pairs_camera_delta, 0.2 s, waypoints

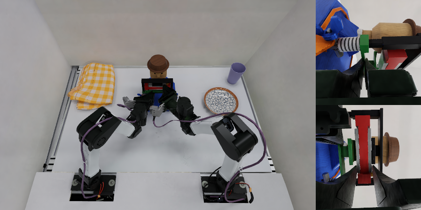R 31 -80 933, -64 -62 46, -1 -59 -81, 31. L -32 -65 987, 9 -81 57, -2 -58 -82, 5. Camera 935, -2 -53 -85

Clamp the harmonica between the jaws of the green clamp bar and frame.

R: position x=+0 y=+0 z=+3 rotation rx=-0.6 ry=+0.5 rz=-0.3 grip=-31 | L: position x=+3 y=+21 z=+21 rotation rx=-4.0 ry=-3.1 rz=+3.7 grip=-5
